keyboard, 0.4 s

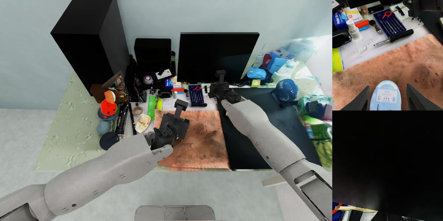R 255 696 592, -18 49 85, 98 1 21, 0. L 59 601 326, 33 62 71, 91 0 -42, 45. Base. Head 0 59. Camera 724, 0 85 52, 100 0 0

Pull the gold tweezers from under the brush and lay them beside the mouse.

R> f6 w1
